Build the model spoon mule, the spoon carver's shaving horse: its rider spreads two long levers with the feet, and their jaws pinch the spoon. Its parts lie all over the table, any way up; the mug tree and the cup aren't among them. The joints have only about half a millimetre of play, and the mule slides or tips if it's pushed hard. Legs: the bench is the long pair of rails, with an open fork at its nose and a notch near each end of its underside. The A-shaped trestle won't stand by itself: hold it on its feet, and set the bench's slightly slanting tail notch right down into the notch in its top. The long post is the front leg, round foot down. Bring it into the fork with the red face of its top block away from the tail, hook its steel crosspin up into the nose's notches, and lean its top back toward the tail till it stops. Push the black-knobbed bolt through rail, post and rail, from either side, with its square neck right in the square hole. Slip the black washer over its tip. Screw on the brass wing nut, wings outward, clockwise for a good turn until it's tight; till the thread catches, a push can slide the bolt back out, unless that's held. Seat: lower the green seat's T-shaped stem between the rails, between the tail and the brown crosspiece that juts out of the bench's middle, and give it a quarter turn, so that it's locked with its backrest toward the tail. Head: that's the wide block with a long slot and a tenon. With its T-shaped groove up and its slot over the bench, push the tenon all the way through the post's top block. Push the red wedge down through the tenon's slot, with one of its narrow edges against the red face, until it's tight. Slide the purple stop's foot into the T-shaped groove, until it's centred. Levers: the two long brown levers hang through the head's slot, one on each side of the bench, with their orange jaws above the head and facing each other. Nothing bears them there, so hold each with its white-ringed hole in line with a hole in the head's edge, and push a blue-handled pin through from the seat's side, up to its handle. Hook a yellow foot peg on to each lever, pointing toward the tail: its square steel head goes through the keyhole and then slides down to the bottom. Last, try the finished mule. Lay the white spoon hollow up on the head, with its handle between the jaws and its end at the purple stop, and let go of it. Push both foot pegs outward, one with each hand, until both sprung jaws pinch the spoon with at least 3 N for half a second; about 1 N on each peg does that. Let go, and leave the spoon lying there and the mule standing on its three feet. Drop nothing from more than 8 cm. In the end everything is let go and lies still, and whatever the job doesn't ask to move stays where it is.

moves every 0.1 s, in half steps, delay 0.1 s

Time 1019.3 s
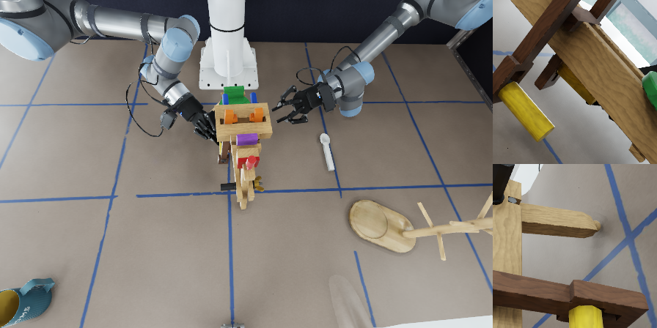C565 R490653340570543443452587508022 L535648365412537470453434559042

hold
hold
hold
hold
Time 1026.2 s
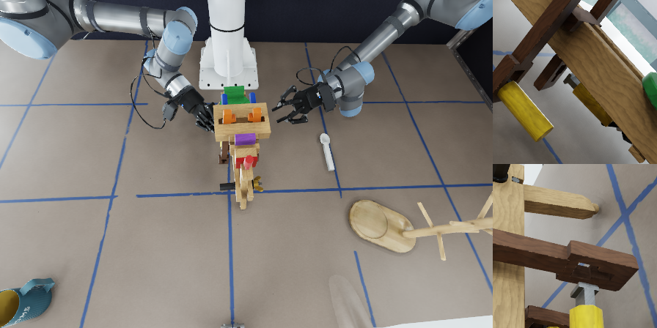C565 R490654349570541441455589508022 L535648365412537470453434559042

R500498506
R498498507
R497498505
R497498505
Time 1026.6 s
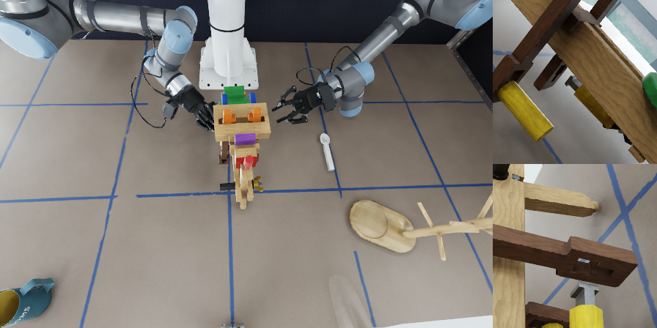C565 R490654350570541441455589508022 L535648365412537470453434559042

R497498505
R498498507
R500498506
R499498504
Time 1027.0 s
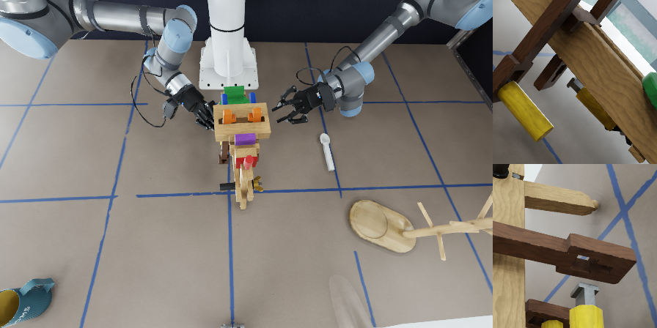C565 R490653351570541441455589508022 L535648365412537470453434559042

hold
hold
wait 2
R479502498
R431510493
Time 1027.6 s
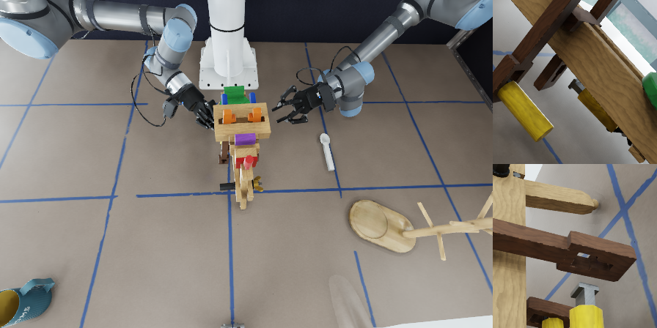C565 R490653351570541441455589508022 L535648365412537470453434559042

R370518491
R317518488
R296514488
R317506490
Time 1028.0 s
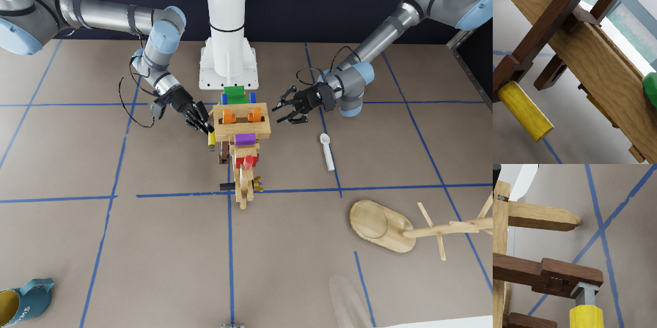C565 R477655351570541441454589508022 L535648365412537470453434559042

R371500493
R419498495
R457498496
R480498497
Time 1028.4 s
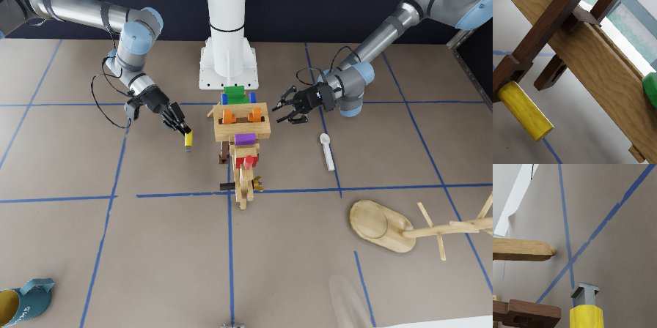C565 R459656350570541441454589507022 L535648365412537470453434559042

R491498498
R498498499
hold
hold
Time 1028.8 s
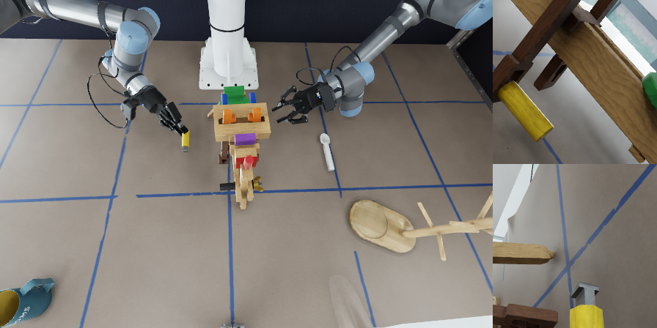C565 R458656350570541441454589508022 L535648365412537470453434559042

hold
R503494497
R512478492495496504490
R525454484486492510490
R539422476478486517490
R550390466468480524490
R557358460459474531490
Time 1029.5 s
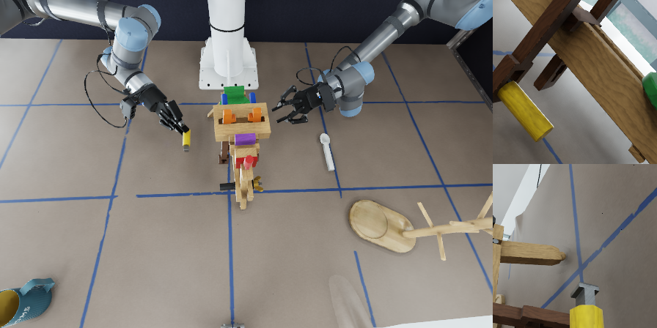C565 R460651348570541441451587502022 L535648365412537470453434559042

R558330456451470538490
R555308454446468541490
R546290457440466545490
R534280461437464548490
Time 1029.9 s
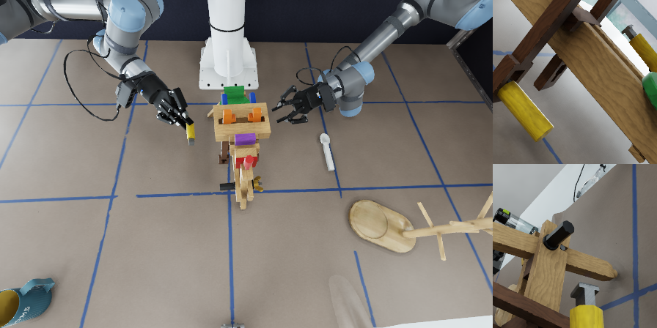C565 R467632342571540442440578480022 L535648365412537470453434559042

R521276467435464549490
R507278475435464549490
R495288483437466548490
R485304492440468545490
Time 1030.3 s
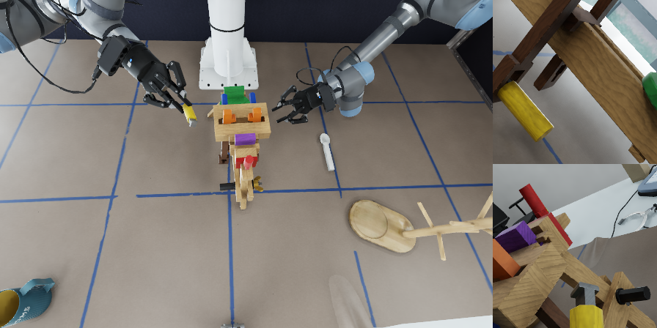C565 R470605338572539443432556452022 L535648365412537470453434559042

R477324499446470541490
R474350504452474535490
R475380505460478528490
R479412506471484521490
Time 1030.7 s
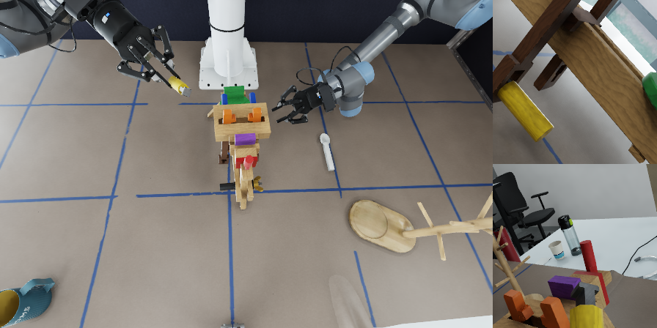C565 R468583337573538443432531433022 L535648365412537470453434559042

R487444504481490514490
R492468502490494507490
R496484501495498504490
R498492501
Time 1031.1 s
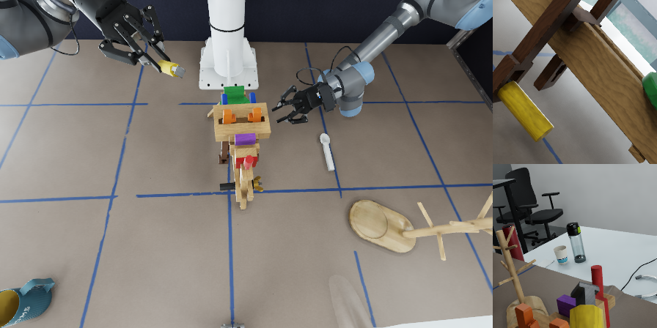C565 R466575338573537443434519428022 L535648365412537470453434559042

hold
hold
hold
hold
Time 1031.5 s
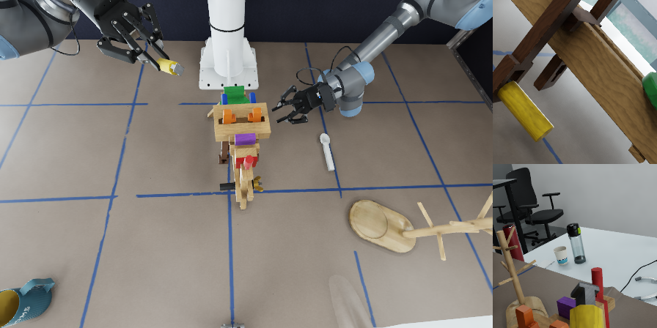C565 R466574338573537443434519427022 L535648365412537470453434559042

L476474497502496501500
L431412491511486507500
L392346488519476513500
L386326490522474517500
L412358493519480513500
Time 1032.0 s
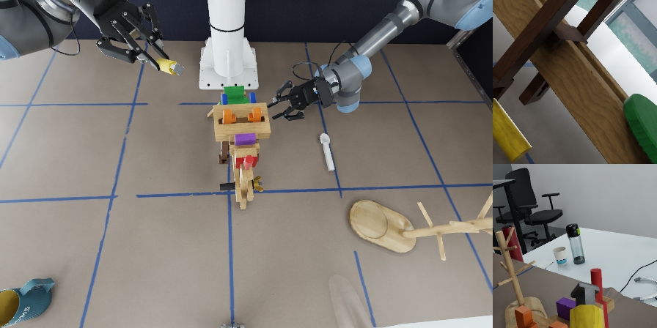C565 R466574338573537443434518427022 L528639364413536467452431554042

L445404498513486509500
L473446500507492504500
L487474500
L494488500
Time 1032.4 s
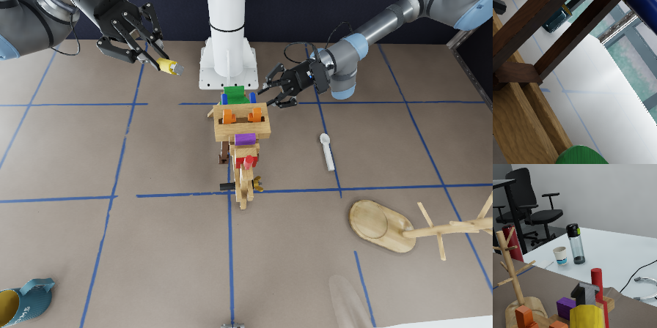C565 R466574338573537443434518427022 L520625363413534463451426546042

L498496501
hold
hold
hold
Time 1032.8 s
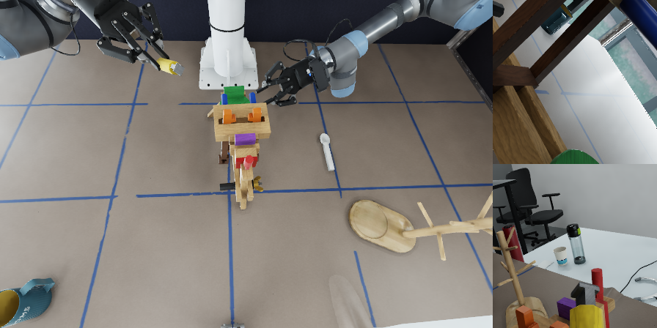C565 R466574338573537443434519427022 L519624363414534463451426545042

hold
L489492497501500502500
L455462490506494505500
L409418483511488509500
L363364476517478516500
L334314474523472520500
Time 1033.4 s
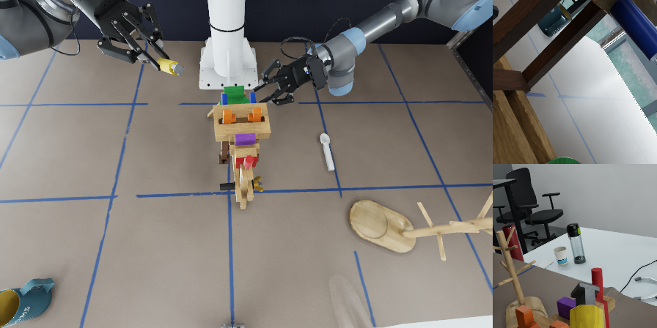C565 R466574338573537443434519427022 L514620362414534462451424543042

L365340480520476517500
L364314484523474520500
L376298489523472522500
L388284494524472524500
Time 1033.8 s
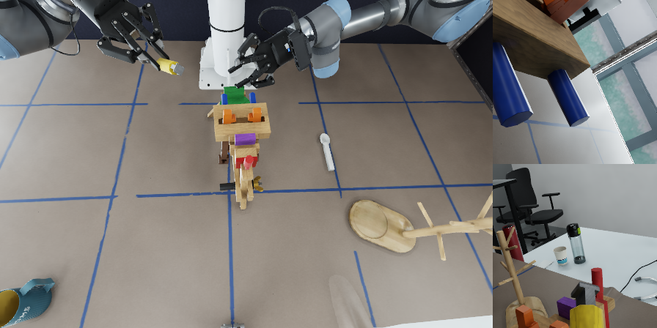C565 R466574338573537443434519427022 L497600360416531455453417530042

L406292499524472524500
L434330501518478520500
L459384502512486513500
L477430501507492508500
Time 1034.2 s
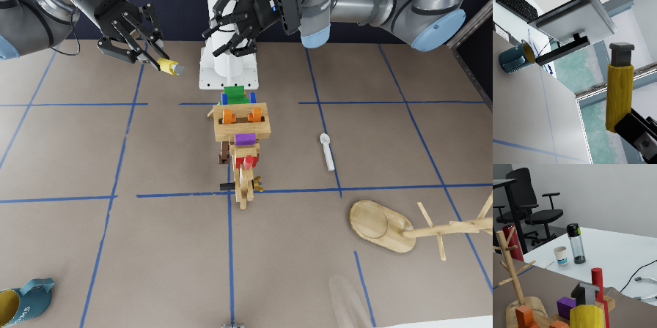C565 R466574338573537443434519427022 L485577359419528449458411517042

L490462501504496505500
L494480500
L496488501
L498492501
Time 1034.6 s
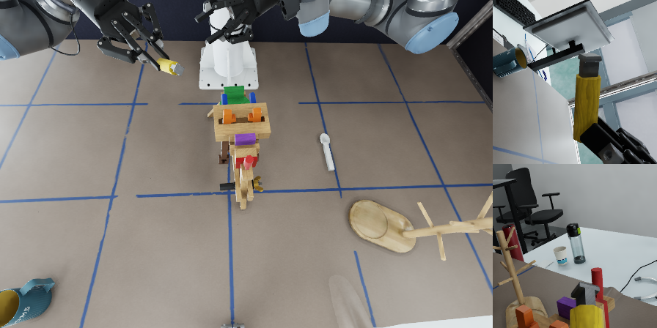C565 R466574338573537443434519427022 L483570359419527447460409514042

L498496501
hold
hold
hold
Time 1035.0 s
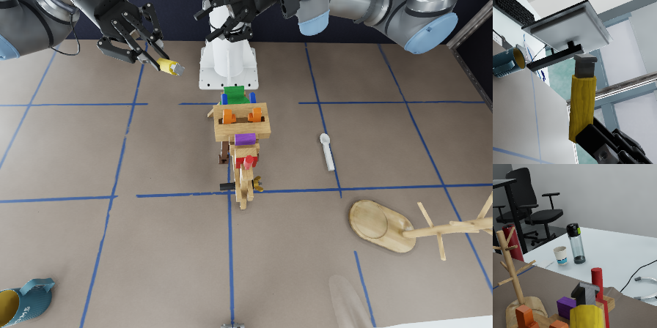C565 R466574338573537443434519427022 L482570359419527447461409514042

hold
L482508468499500498500
L445514393494498495500
L416512314492496494500
L413504292491496492500
L432498328494496493500
L459494383496498495500
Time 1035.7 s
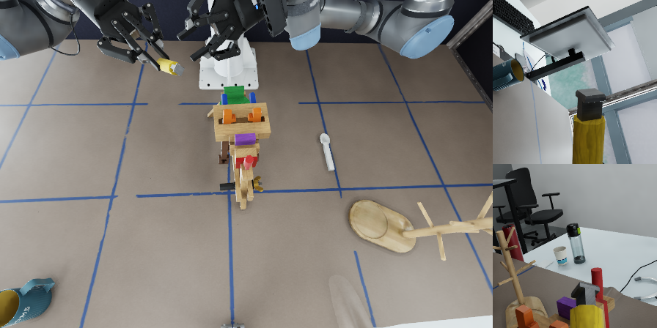C565 R466574338573537443434519427022 L474571343420527446459410516042

L478496433
L492498465
L497498482
L499498490
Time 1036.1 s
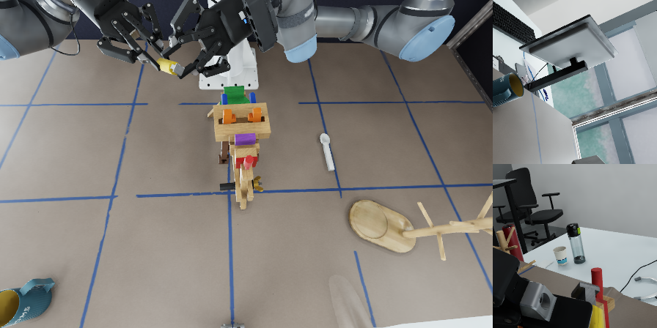C565 R466574338573537443434519427022 L470571332421528445457411516042

L501498496
hold
hold
hold
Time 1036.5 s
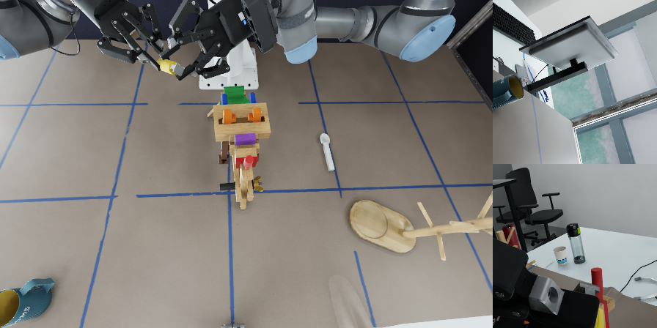C565 R466574338573537443434519427022 L470571331421528445457411516042

L501502502500500500460
L501502502500500500460
L501502502500500500460
hold
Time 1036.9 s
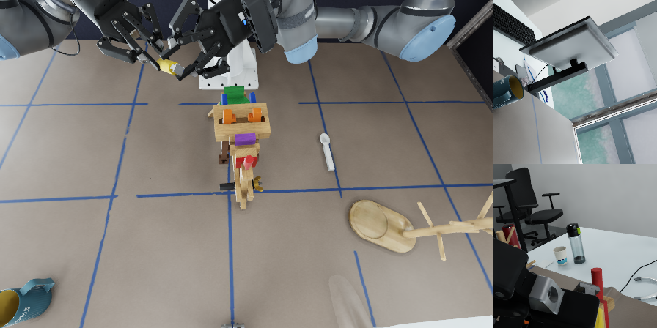C565 R466574338573537443434519427022 L470571331421528445457411516038

L501502502500500500466
L499500502500500500478
L499500502500500500478
L499500502500500500478
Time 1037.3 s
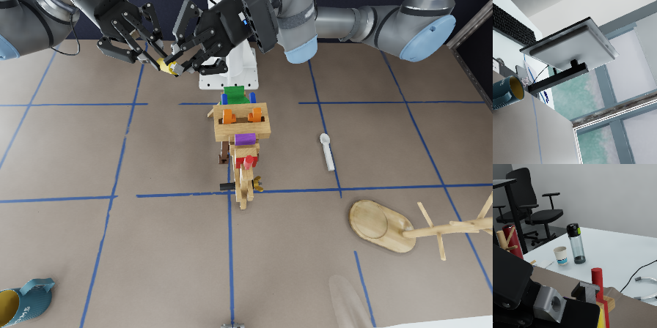C565 R466574338573537443434519427022 L470571331421528445457411516022

R500500500500500500520
R500500500500500500520
R500500500500500500520
R500500500500500500520
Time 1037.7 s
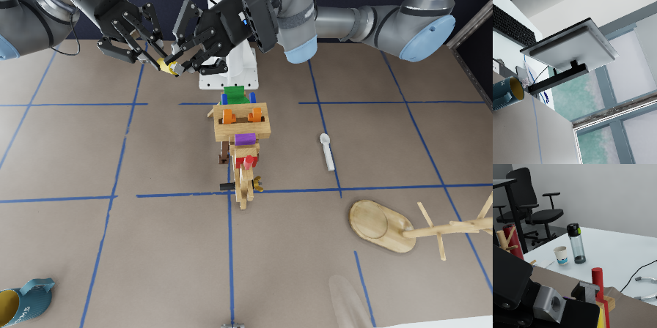C565 R466574338573537443434519427026 L470571331421528445457411516022

R500500500500500500512
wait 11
R482490516
R440468551
R397448583
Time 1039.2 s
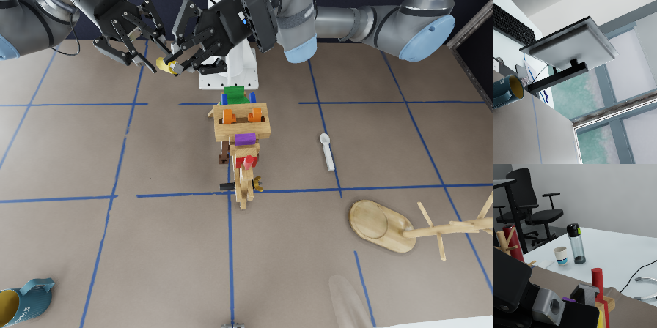C565 R465574338573537443434519427042 L470571332421528445457411516022

R385444591
R407456572
R437472548
R464486527
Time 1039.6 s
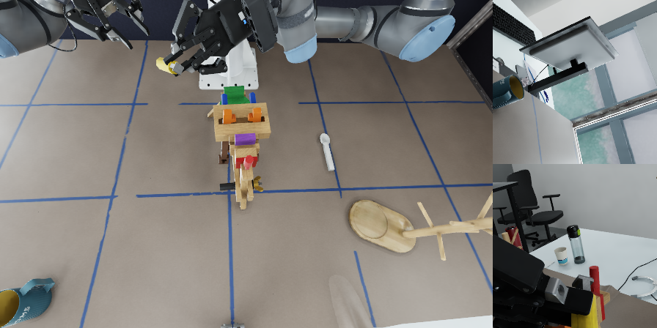C565 R454568347573537443434519427042 L470571332421528445457411516022

R483494513
R492498507
R497500503
hold
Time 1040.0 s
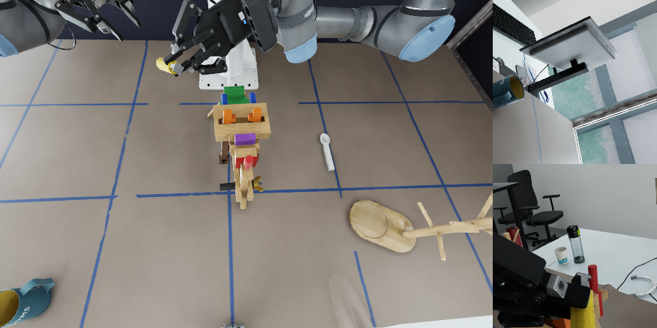C565 R451566350573537443434519427042 L470571332421528445457411516022

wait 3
R502500499498498501500
R505502496495496504500
R509504495487490506500
R512506490478484509500
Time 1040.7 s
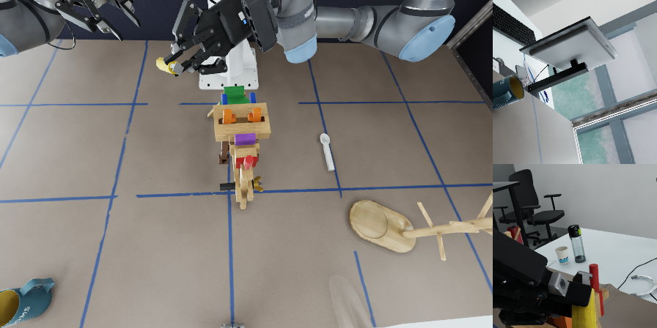C565 R451566350573537443434518427042 L470571332421528445457411516022

R515510487468478512500
R518512484458474514500
R520514482448470515500
R520514482441466518500
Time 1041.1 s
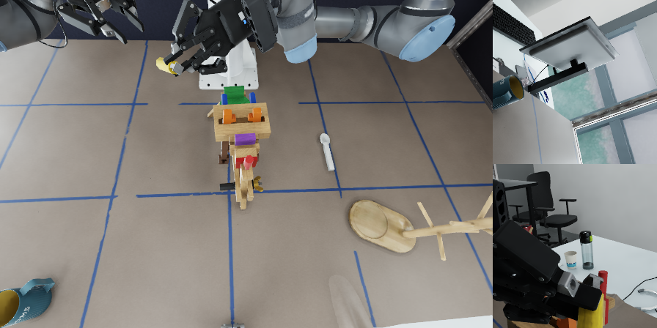C565 R453567349577534445440506420042 L470571332421528445457411516022

R515514481433464520500
R511512480427462520500
R505512482421462521500
R499510484416462521500
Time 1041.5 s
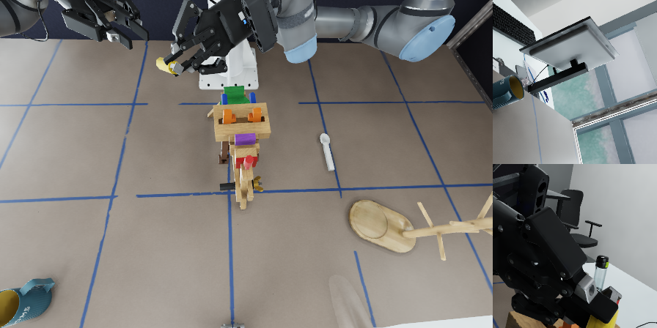C565 R455569347582526449454479414042 L470571332421528445457411516022

R494510485414464519500
R486508488414468519500
R481506491415470517500
R475504495419474516500
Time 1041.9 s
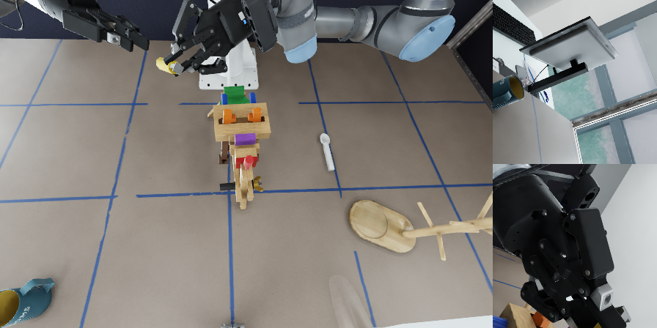C565 R455571345588516455470446421042 L470571332421528445457411516022

R474502497422476513500
R473500500430480510500
R473500502438484510500
R475500501450486507500
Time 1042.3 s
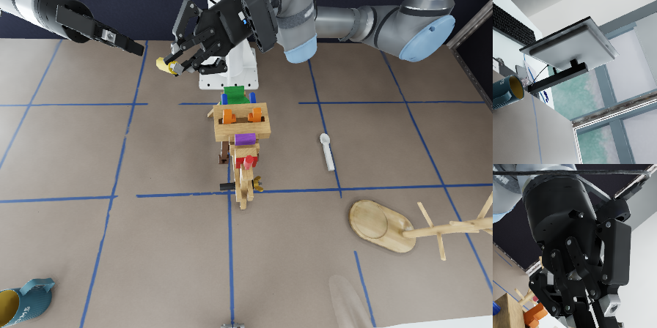C565 R452571344592507461481422441042 L470571332421528445457411516022

R482500501464490505500
R487500500476494503500
R492500500486498502500
R496498499494500502500
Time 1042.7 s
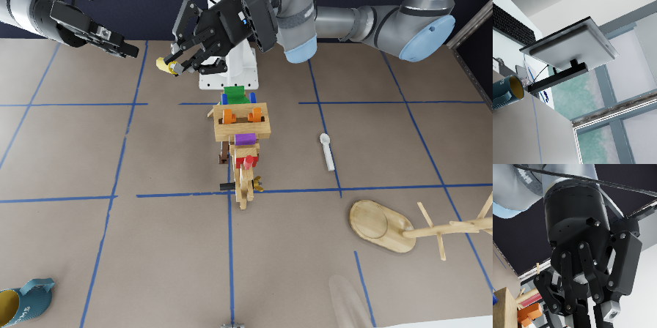C565 R450571345593503464485412454042 L470571332421528445457411516022

hold
hold
hold
R499498498498500501500
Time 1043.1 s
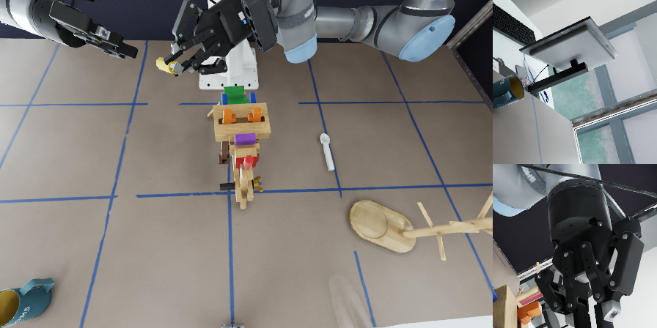C565 R449571345593503464486411456042 L470571332421528445457411516022

R503498497492498500500
R507500496484496501500
R511502495473494502500
R514506492464492505500
